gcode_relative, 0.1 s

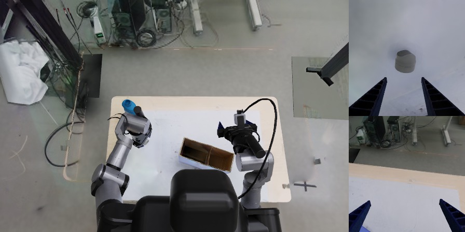R 434 -212 299, 79 14 -59, 16 -99 -1, 103. L 402 206 62, -1 -3 -100, 84 -54 1, 56. Camera 57 31 1389, 35 1 -94, 1 -100 -1

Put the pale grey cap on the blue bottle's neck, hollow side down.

T2 G91 G1 X2.2 Y1.8 Z-5.9 A-0.1 B-0.1 C-0.8 S56.8
